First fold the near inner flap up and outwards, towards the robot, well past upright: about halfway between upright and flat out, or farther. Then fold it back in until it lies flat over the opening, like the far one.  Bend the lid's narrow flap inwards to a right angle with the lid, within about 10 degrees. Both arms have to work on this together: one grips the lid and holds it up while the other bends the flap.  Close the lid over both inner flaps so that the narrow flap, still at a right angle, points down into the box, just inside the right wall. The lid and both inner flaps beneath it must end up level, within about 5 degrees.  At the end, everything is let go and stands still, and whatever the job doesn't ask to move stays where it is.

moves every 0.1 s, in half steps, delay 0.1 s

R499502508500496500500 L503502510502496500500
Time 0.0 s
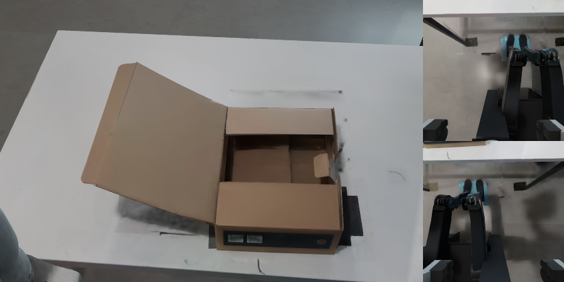C549 R564655292500600498600500491078e554568179 L441659303500600494600500490078e429568193

R497502516500492500500 L508504517504494500500
R492506543500480500500 L518510543510484497500
R488512565500470500500 L528518564512476497500
R483520586500464498500 L535526583514470495500
R480526596496460498500 L540534593514466495500
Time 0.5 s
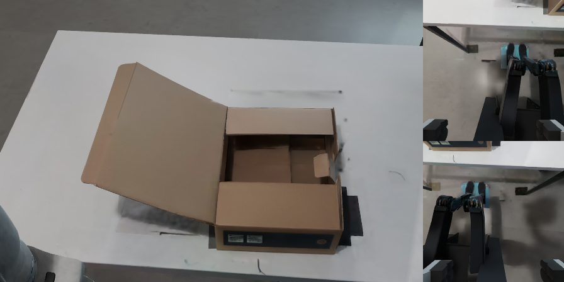C549 R564654296500600501600500500078e554567182 L443658308501600502600499497078e429567195

R484528594496462498500 L538534591510468495500
R486528596494462497500 L536536595510468495500
R488528595496462496500 L536534597511466493500
R490524589496462496500 L532532594511468493500
R490524591498462496500 L534532593511468493500
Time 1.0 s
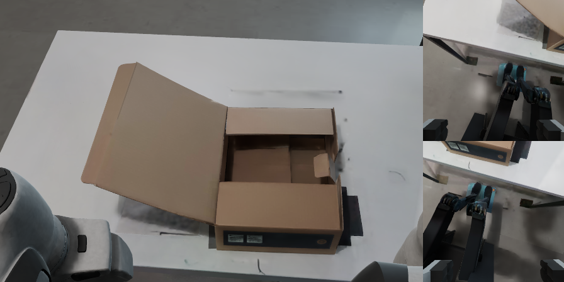C549 R560657311500600502598500522078e556563199 L450661324503599515599495515078e432563208

R490524593498460496500 L534532597511466493500
R491524587498462496500 L534532591511468493500
R490524591498462496500 L534534595514468495500
R490526593497460494500 L532534598514468495500
R490524589499462494500 L530534594514470497500
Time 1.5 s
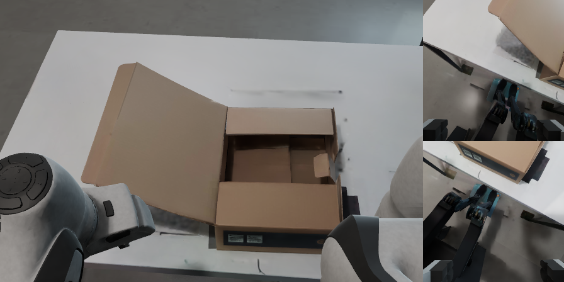C549 R557659326500600502590499543078e557562214 L456664339503596526594488533078e435562224

R488526595499460494500 L530534594514468495500
R486528600500458496500 L530534596516464495500
R490526589500464496500 L525530580514470495500
R490526593500462496500 L522528572516470495500
R488526597500460496500 L520526565517468492500
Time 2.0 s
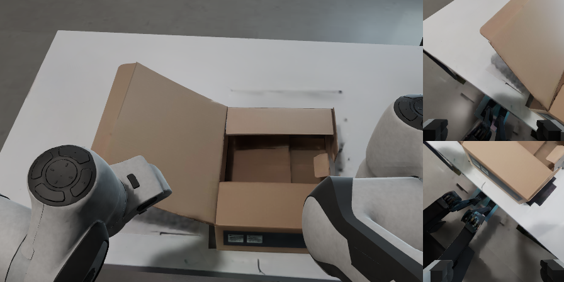C549 R555661340500600503578497563078e556564228 L461668353499593537585481549078e437563238

R489524585500464496500 L514522551515472493500
R486526592500462496500 L514522543515470493500
R484526596499460494500 L511520539517468492500
R485524586500464496500 L507518536515472493500
R484526592499462494500 L507518536517470492500
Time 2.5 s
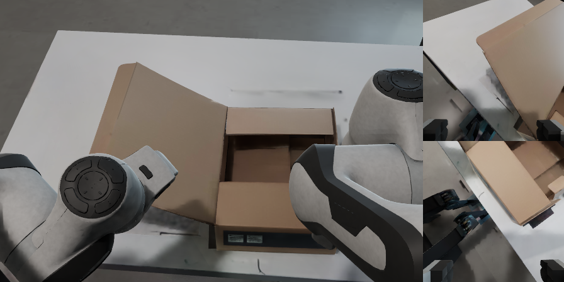C549 R552664355500600505562496578078e556568241 L464669360494588548574472562078e436565246

R482526596497458494500 L507518538519468492500
R485524584497464494500 L511518533517472492500
R484524590497462494500 L513518535517472492500
R486526594497460494500 L513520537518470494500
R487522581496464496500 L509518533516472497500
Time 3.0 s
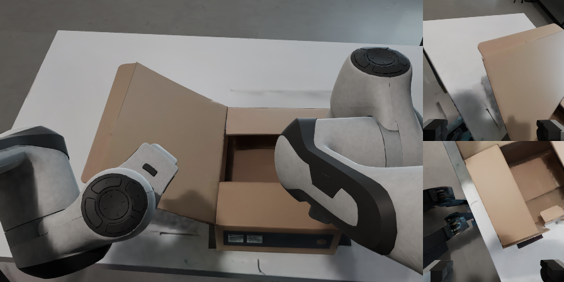C549 R549666370500600507543493590078e555574253 L465670364488582557560460570078e436566250

R487524585496464496500 L511518535516470497500
R491524585496464496500 L509518533516472497500
R493522581498466496500 L507518534516472497500
R497520562498474496500 L506518528512480497500
R499518554498478496500 L504516526510484497500
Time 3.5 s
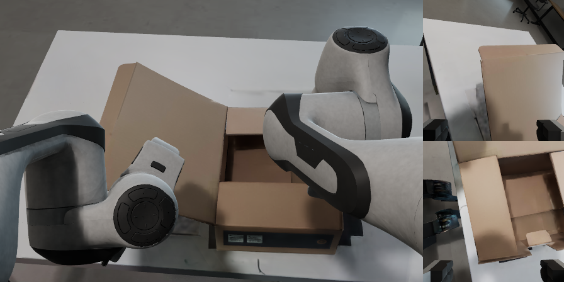C549 R546668383500600508523492597078e554582264 L466670368480576562545451575078e438567253

R498516546498480496500 L502516524510486499500
R498514542496480496500 L502516522510486499500
R497512538496482496500 L504516520508488499500
R499514534496484496500 L504516518506490499500
R501514530498486498500 L504514518506490499500
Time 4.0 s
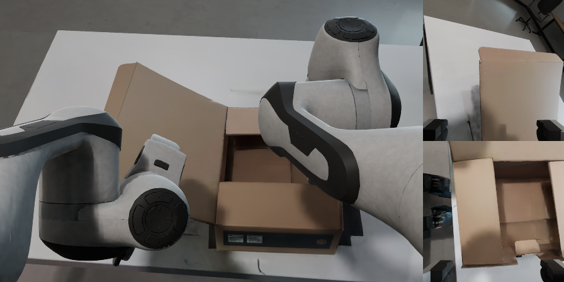C549 R545669390500600508513492599078e554588270 L467671370476573564538447576078e439568255

R502514528498486498500 L502514518506490501500
R502514526498488498500 L504514518506492501500
R502512526498488496500 L503516516506492501500
R502512520496490496500 L503516514506494499500
R501512514496492498500 L503516514
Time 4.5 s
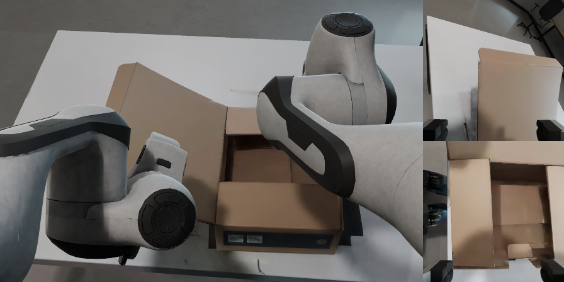C549 R544670394500600509508491599078e554591273 L467671371473572564534445576078e439569256

R503510510496494498500 L501516512
R505510508498494498500 L501514512
R504510506498494498500 L501514512
R504510504498496498500 L501514512
R504510504 L501514512
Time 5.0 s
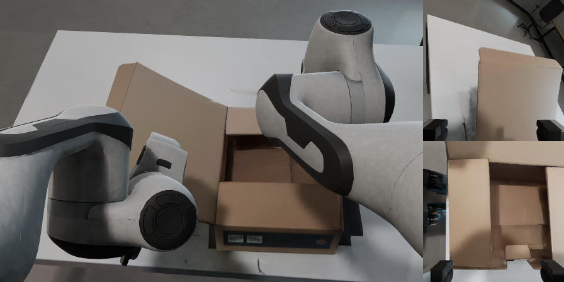C549 R544670395500600508506492599078e554592274 L467671371473571565533444576078e439569256

R502510504 L501514512
R502510504 L503514510
R502510504 L503510508
R502510504 L502506504
R502510504
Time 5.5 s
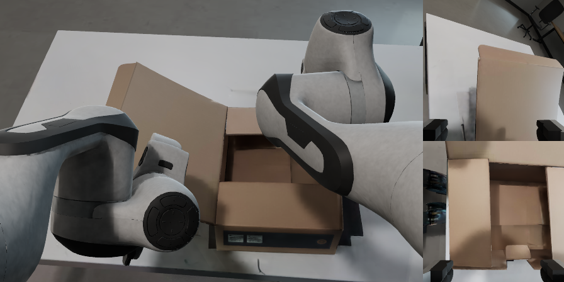C549 R544670395500600508506492599078e554593274 L467673373472571565533444576078e440570258

R502508504
R502506504
R502504504
hold
hold
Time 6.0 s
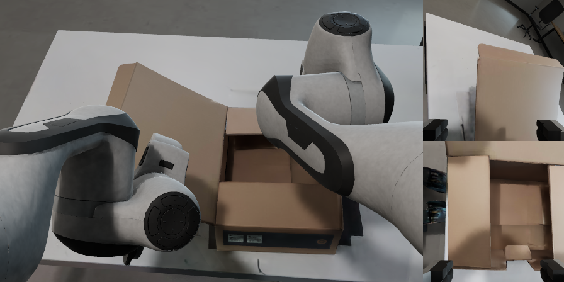C549 R545672395500600508505492600078e555594275 L467673373472571565533444576078e440570259

hold
hold
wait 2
R500512496494498501500 L498500502
R499526492490500499500 L496502504
R497554490482500500500 L493508511
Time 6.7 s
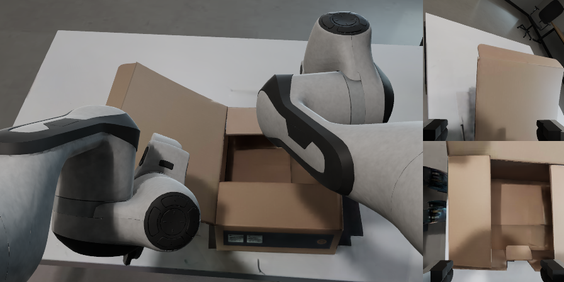C549 R545672395500600506504494600078e555595275 L467673373472571565533443575078e440570259

R495578490478500502500 L491516517
R496572494482500502500 L494516519
R494580497480500502500 L494526525
R494582495476500502500 L493532531
R494560499482500502500 L494530527
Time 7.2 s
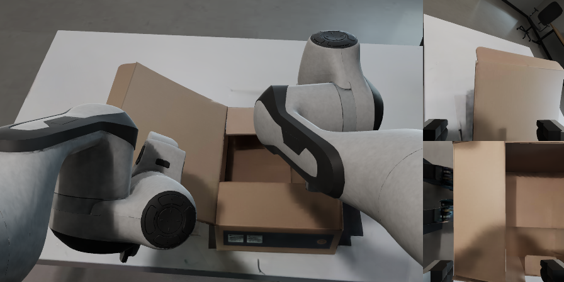C549 R545685391500600492504508600078e555601280 L465674375471570566533443575078e440571260

R494556501484500503500 L493532531
R494554501484500503500 L491534535
R494554497484500503500 L489536539
R492554499484500503500 L489540541
R492546495486500503500 L490542543
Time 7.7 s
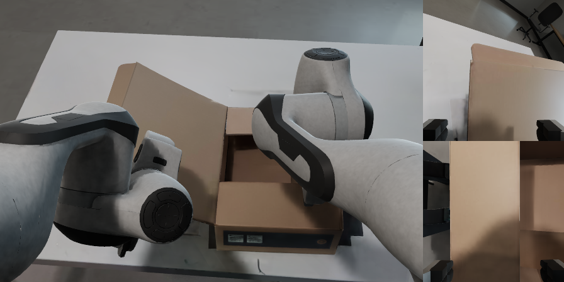C549 R545696389500598479504521598078e555611285 L463679380470569566534443575078e440574266

R489538491486500503500 L488542543498502496500
R488522483488500503500 L489538541
R488510477490500503500 L489536537
R487500471494500503500 L493528531
R487494467494500503500 L494522525497502494500
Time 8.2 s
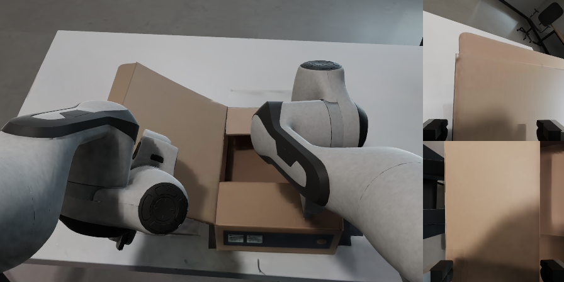C549 R545703387500596471504529596078e555617287 L461685386469569565534444575078e441578272

R489486461 L495514516497502494500
R490476455 L499510510
R492460455500502502500 L499506508
R492448457 L499506506
R492440453510502503500 L499506506
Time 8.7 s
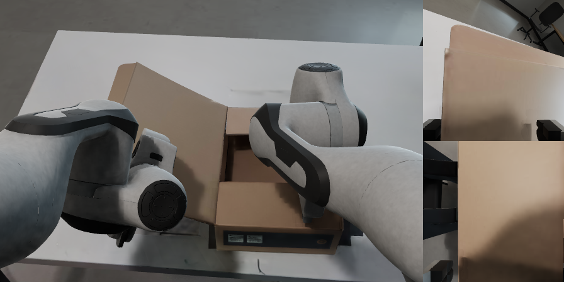C549 R544701383501595469503531595078e555613285 L460686387469569565534444576078e441580274

R491436447516502503500 L498506504
R492440428526502504500 L498506504
R492442412534504501500 L498506504
R495454392540504501500 L498506504
R497466376542506500500 L498506504
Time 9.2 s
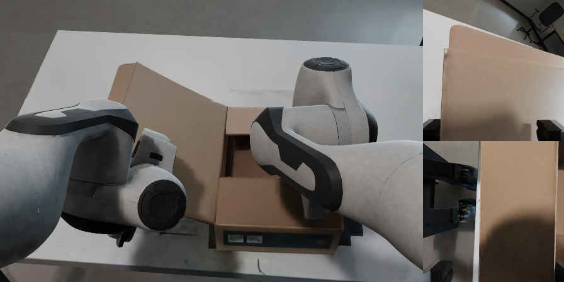C549 R543692379500599483502517599078e555597277 L460686387469569565534444576078e441580274

R499484366542506500500 L498506504
R502500363544508500500 L500506504
R505518373542508498500 L502504504
R507526389538508499500 L506502501
R508526405534508499500 L506500501
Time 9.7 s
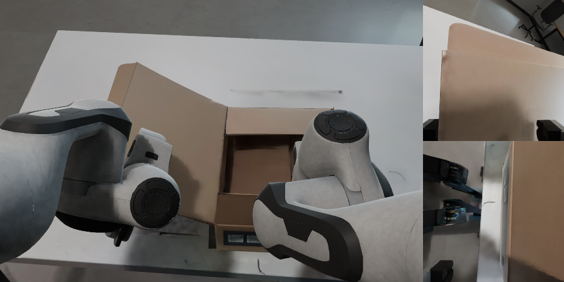C549 R541691363500599511501489599078e555579260 L459687388471571565532444576078e440580275

R510514431522508500500 L506498499
R511512447518508500500 L504498500
R513508459518508498500 L504498500
R511508463518510498500 L504498500
R509508461516510501500 L504498500
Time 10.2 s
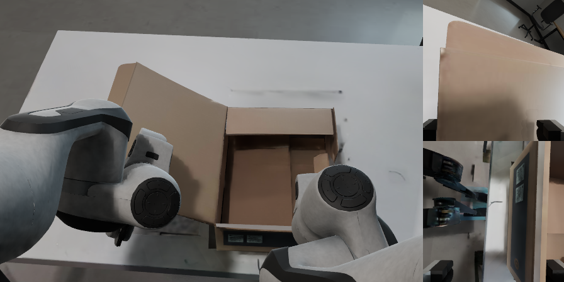C549 R541696356500597524500476597078e555576255 L459687388471571565532443576078e440580275

R507508461514508501500
R509504467512508501500
R509504469512508501500
R509506469512510501500
R508504471510510501500
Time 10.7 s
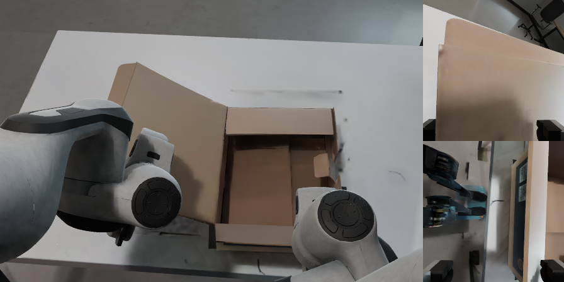C549 R541698353501595531500469595078e554576255 L460687388472571565533444576078e440580275

R506502473508508503500
R506500479506508503500
R508498481504508504500
R509496483504508504500
R509496483504508502500
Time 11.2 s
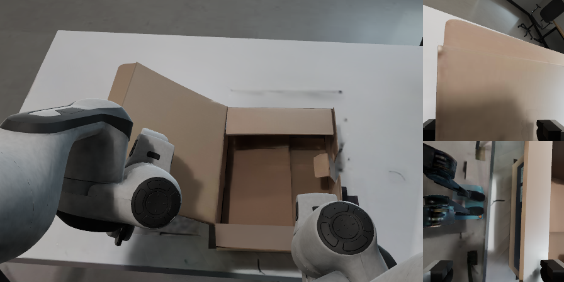C549 R541699352501594533500467594078e553576255 L460687388472571565533444576078e440580275

R509496483504508502500
R509496483504508504500
R509496483504508504500
R509496483504508504500
R509496483504508504500
R509496483504508504500
R509496483504508504500
R509498483504508504500
R507496483502508502500
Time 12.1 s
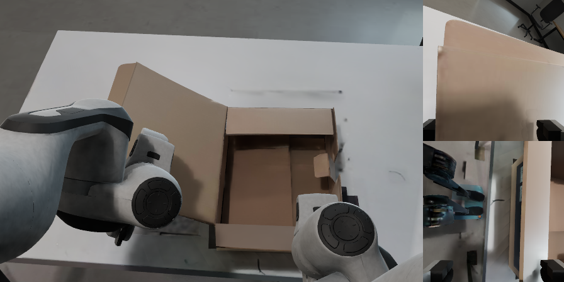C549 R542699352501594534501466594078e553576255 L460687388471571565533444576078e440580275

R505496486
R501492488
R501492490
R501492490
R501492490
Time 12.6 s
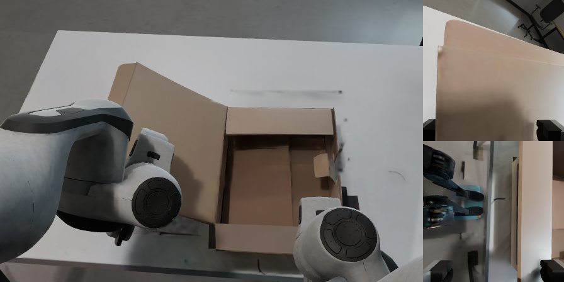C549 R542700351501594534503466594078e552576255 L460687388471571565533444576078e440580275

R501492490
R503488506
R502484522504502502500
R504476550
R505470578506502501500
R507474582
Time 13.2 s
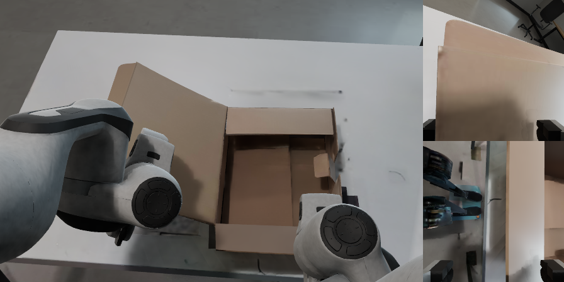C549 R542697353502593536503464593078e553575255 L460687388471571565533444576078e440580275

R505470586501500506500 L500500498500500500495
R504468588497500510500 L502498498500500500495
R503474578495498512500 L502498498
R505474586491498515500 L506490497504502506494
R504476596488498519500 L510480497507504509494
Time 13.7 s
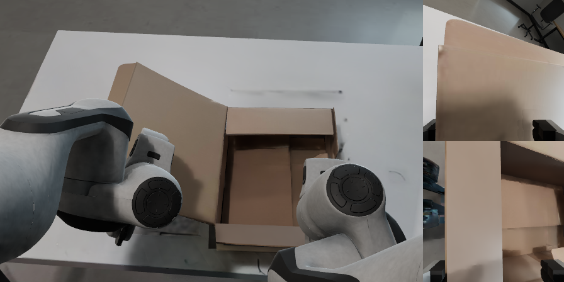C549 R543689365499593537505463593078e556576256 L460687388471571565533444576070e440580275

R502484588486496519500 L512476497507506511495
R500498598484496523500 L522460494514512519496
R499512604480494528500 L527448490520518526494
R500500500500500500500 L500500500500500500500
R500500500500500500500 L500500500500500500506
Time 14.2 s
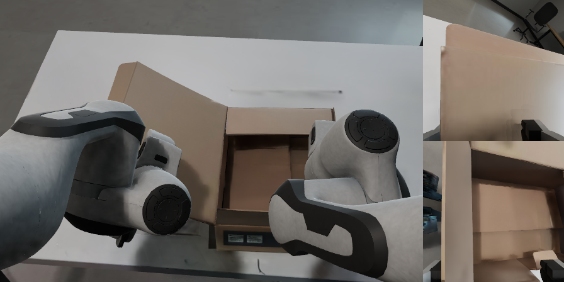C549 R545684377492595530508471595077e560580261 L461685387468567567539445574054e441579274

R496500480 L492508499
R494494482 L492510499
R497492488 L494510499
R501492494 L494510499
R502496496 L494510499
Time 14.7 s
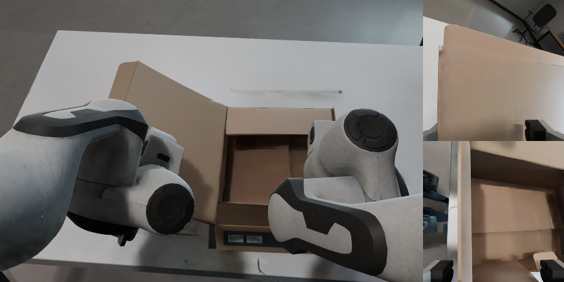C549 R544684377492595530508471595077e561580261 L462684388468567567539445574057e441579274

R502498496 L494510499
R502498496 L496508498
L498506498
hold
hold
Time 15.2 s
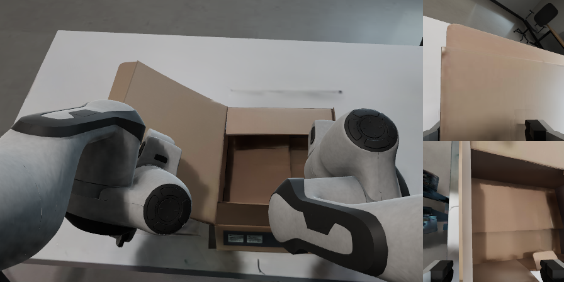C549 R544684376492595530508471595077e560580261 L461686387468567566538445574057e441579274

hold
hold
hold
hold
hold
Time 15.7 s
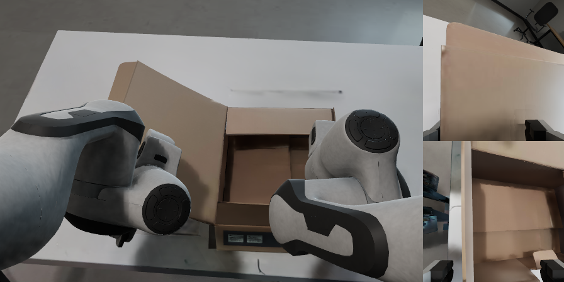C549 R544684376492595530508470595077e560579261 L461686387468568566538445574057e441579274

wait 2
R498502504 L502498500500500498500
R499504508500500502500 L500498502502500496500
R497506516498498504500 L502494504
R496508524499498506500 L502490504503498494500
R495510533497498508500 L504486504506500497500
R493512541497498512500 L506482503506500499500
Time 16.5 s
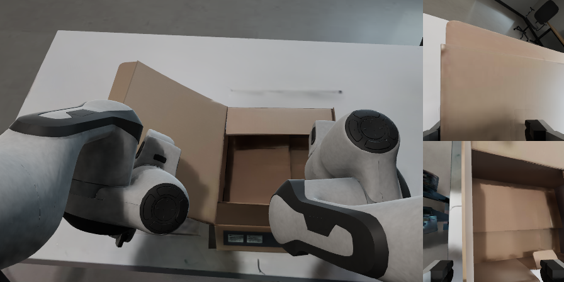C549 R544683376492595530508470595077e560580261 L461686387470568566538445574057e441579274

R492516549493496515500 L508478503508502503500
R493520555491496517500 L510472501511504507500
R495524563488494521500 L512468501513504509500
R496526571486494523500 L512462499515504511500
R497536579484492525500 L514460497517506513500
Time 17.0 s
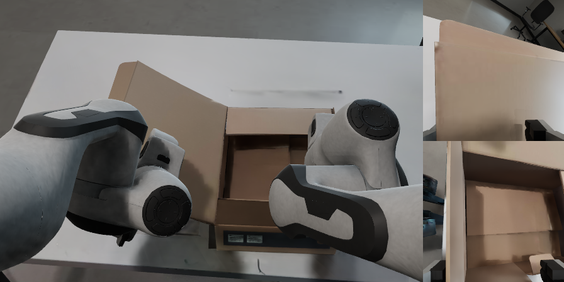C549 R544685381489595528509473596077e562583265 L463685387470567568542445572057e442579273

R497544583484492529500 L518456496519506514500
R495556583484492529500 L522450494522508518500
R495564581483492532500 L528444494524510520500
R494570571484492527500 L535438491526514524495
R494570565486492523500 L541436488526518526495
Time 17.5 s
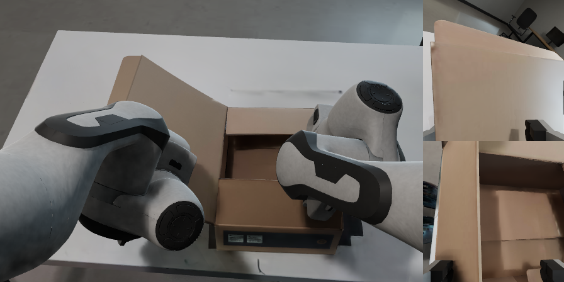C549 R545692391479596517509484598077e566594274 L466680387467558575553446565057e444578271

R495564555490492521500 L551432488527522530494
R492556547491494517500 L559430491529526532495
R491540539495494514500 L563434489527528534495
R500500500500500500500 L500500500500500500494
R500500500 L500500500500500500500
